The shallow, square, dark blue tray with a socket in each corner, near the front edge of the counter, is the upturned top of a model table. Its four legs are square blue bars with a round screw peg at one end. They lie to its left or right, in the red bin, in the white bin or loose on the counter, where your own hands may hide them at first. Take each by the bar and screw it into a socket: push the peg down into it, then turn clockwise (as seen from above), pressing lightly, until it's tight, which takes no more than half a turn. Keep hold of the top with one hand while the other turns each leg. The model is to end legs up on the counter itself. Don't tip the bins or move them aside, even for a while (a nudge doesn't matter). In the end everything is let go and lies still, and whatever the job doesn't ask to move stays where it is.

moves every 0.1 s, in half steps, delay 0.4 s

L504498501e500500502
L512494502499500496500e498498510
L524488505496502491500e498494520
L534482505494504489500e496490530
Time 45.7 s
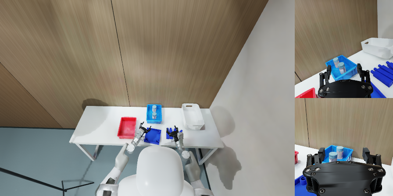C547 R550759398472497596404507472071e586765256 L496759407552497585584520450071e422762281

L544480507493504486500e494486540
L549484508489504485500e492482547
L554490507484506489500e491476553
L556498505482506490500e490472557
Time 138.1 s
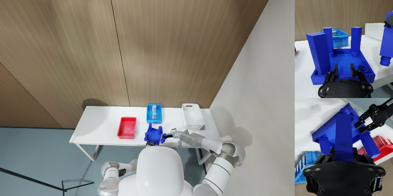C547 R534785390445577532574527562031e608691313 L508811394532503595595499468034e435754309

R461502500518422502490 L484532489493496505500
R465508501515432505490 L484532489493498505500
R475520501511452504490 L484532489493498505500
R481530502507468504490 L484532489493498507500
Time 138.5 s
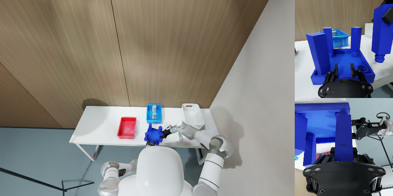C547 R526782389437578504520511597031e596692322 L508811394532503595595499468034e435754309

R492520500504486503490 L484532490493498507500
R494508501 L484532490493498505500
L484532489493498505500
L484532489493496507500
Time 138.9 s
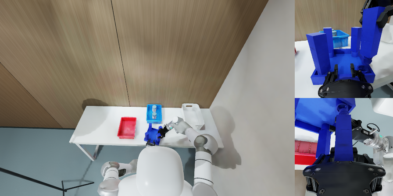C547 R520784389438577484476501597031e581700328 L508811394532503595595499468034e435754309

L484532489493496507500
L484532489493498507500
L484532489493498505500
L484532490493498505500
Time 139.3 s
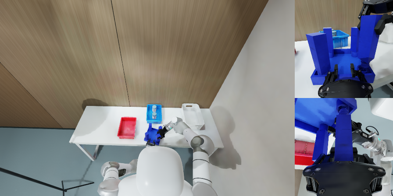C547 R519786388438577482472500596031e577703329 L508811394533503595595499467034e435754309

L484532490493498505500
L484532489493496507500
L484532489493496507500
L484532489493498507500
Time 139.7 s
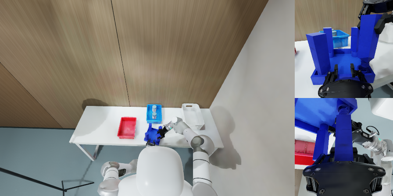C547 R519786388438576482472500596031e578703329 L508811394532503595595499468034e435754309

L484532489493498505500
L484532490493498505500
L484532490493498505500
L484532489493496507500
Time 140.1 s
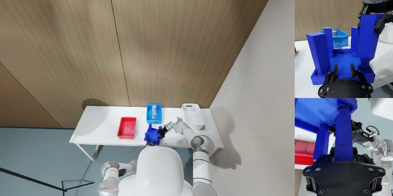C547 R519786389438576482472500596031e578703329 L508811394532503595595499468034e435754309

L484532489491496506500
L484532489493498507500
L484532490493498505500
L484532490493498505500
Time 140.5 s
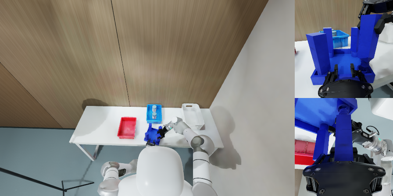C547 R519786389438576482472500596031e578703329 L508811394533503595595499467034e435754309

L484532489493498505500
L484532489493496505500
R504504503 L484532490493496505500
R507508504 L484532489493498507500
